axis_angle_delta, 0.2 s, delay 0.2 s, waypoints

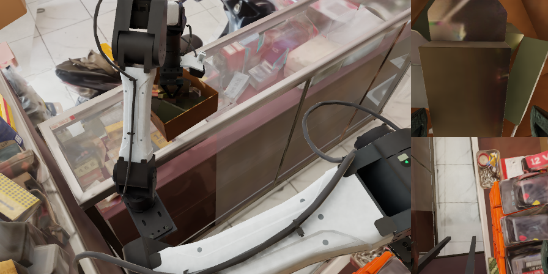R 276 -194 511, 48 -1 -88, 0 -100 1, 98. L 246 458 201, -10 -7 -99, -45 -89 11, 86. Camera -33 -198 957, 29 48 -83, 85 -52 0

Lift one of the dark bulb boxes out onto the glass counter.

right position: 0.0 0.0 0.0
left position: 1.0 0.4 -1.5; rotation: 0.91 -0.06 -0.41 0.2; gripper: 8.6
